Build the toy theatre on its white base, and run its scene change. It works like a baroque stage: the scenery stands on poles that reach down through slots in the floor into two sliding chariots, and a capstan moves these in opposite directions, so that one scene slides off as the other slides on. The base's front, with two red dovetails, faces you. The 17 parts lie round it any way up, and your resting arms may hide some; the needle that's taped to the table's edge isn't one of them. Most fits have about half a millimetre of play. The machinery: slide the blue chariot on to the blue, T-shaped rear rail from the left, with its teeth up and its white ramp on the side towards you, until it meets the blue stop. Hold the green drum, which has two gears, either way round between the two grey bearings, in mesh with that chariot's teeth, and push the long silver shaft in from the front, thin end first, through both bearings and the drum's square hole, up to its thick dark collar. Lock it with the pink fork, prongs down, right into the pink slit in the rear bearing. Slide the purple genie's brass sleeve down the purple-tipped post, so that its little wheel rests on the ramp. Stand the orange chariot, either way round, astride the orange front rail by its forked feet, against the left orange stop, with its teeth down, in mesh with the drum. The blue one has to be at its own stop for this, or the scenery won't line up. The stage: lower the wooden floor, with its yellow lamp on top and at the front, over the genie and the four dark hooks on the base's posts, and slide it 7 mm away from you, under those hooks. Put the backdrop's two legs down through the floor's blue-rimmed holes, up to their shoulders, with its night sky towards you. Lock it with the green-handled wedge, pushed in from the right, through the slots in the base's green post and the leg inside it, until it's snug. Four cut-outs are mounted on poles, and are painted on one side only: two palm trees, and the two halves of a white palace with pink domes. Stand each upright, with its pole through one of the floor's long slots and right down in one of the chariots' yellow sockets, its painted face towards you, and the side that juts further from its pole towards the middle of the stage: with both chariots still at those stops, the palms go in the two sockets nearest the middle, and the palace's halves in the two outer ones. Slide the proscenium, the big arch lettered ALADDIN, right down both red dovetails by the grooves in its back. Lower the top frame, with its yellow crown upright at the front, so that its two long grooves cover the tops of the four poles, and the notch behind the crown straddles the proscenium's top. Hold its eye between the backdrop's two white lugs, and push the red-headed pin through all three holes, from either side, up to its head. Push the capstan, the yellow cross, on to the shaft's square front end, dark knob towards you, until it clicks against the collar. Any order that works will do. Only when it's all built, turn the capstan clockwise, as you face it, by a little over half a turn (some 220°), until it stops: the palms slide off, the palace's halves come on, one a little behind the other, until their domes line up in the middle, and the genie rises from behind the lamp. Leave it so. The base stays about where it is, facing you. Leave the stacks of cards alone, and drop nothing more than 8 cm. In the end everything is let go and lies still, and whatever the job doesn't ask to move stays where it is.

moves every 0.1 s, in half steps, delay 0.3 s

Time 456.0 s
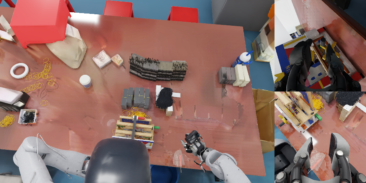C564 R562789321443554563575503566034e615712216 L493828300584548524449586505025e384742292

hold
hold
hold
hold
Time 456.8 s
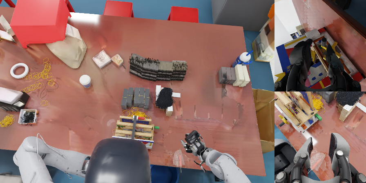C564 R562789321443554563575503566034e615712216 L493828300585548523450586505025e384741292

done
